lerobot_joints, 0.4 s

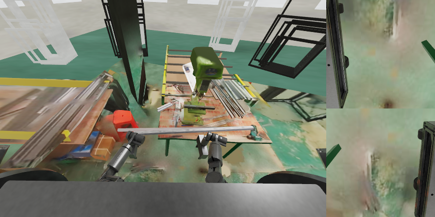R joints 117 -116 -27 -77 -46 68 65, 445 -317 114, 0 0 -100, -100 0 0, 96. L joints 64 117 -108 -56 40 81 -110, 441 229 113, 0 0 -100, 100 -1 0, 96. Torso joints 306. Base. Camera 61 1 1094, 68 0 -73, 1 -100 1
{"right_j1.pos": 117.4, "right_j2.pos": -116.5, "right_j3.pos": -27.0, "right_j4.pos": -76.8, "right_j5.pos": -45.6, "right_j6.pos": 67.7, "right_j7.pos": 64.5, "right_grip.pos": 100, "left_j1.pos": 63.6, "left_j2.pos": 117.2, "left_j3.pos": -107.9, "left_j4.pos": -56.1, "left_j5.pos": 39.5, "left_j6.pos": 81.0, "left_j7.pos": -109.8, "left_grip.pos": 100, "t1.pos": 306.0, "forward.pos": 0.0, "left.pos": 0.0, "turn_left.pos": 0.0}

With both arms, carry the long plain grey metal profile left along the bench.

{"right_j1.pos": 117.4, "right_j2.pos": -116.5, "right_j3.pos": -27.0, "right_j4.pos": -76.8, "right_j5.pos": -45.6, "right_j6.pos": 67.7, "right_j7.pos": 64.5, "right_grip.pos": 100, "left_j1.pos": 63.6, "left_j2.pos": 117.2, "left_j3.pos": -107.9, "left_j4.pos": -56.1, "left_j5.pos": 39.5, "left_j6.pos": 80.9, "left_j7.pos": -109.8, "left_grip.pos": 100, "t1.pos": 306.0, "forward.pos": 16.9, "left.pos": 8.5, "turn_left.pos": 0.1}
